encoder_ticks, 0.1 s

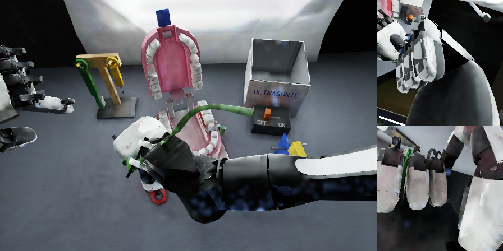R joints -28 -106 74 86 38 -153, 386 148 29, -23 44 -87, -87 -49 -1, 10, tips 39 90 67, 40 55 73, 25 72 4, 39 72 -9, 54 69 -26. L joints 74 -30 66 26 -83 54, 405 274 207, -1 -40 -92, 34 -87 37, 54, tips 28 -109 71, 31 -32 74, 17 -69 6, 32 -69 -7, 46 -70 -20. Camera 180 42 485, 59 3 -81, -1 -100 -5
1727,837,2890,3025,2486,304,10,39,90,67,40,55,73,25,72,4,39,72,-9,54,69,-26,2890,1702,2798,2344,1106,2662,54,28,-109,71,31,-32,74,17,-69,6,32,-69,-7,46,-70,-20

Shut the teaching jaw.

1746,845,2872,3061,2498,273,0,39,90,67,40,55,73,25,72,4,39,72,-9,54,69,-26,2833,1729,2730,2342,1195,2696,59,28,-109,71,31,-32,74,17,-69,6,32,-69,-7,46,-70,-20
